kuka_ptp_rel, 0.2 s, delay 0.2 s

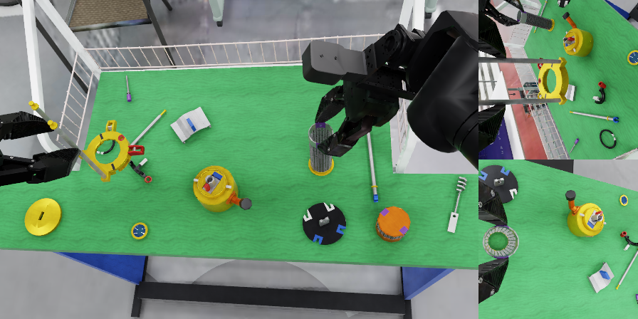R joints -73 -53 86 -84 -28 17 66, 512 -186 150, -4 49 -87, 100 9 1, 43. L joints -68 83 -57 -135 -70 -54 -20, 423 179 308, 56 -44 -70, 62 78 0, 61. Camera 160 -200 874, 38 19 -91, 10 -98 -16

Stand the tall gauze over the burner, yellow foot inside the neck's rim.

R: PTP_REL {A1 -0.76, A2 -0.42, A3 -0.24, A4 -0.75, A5 -0.18, A6 0.69, A7 0.72}
R: GRIP(0.0)
L: GRIP(20.8)
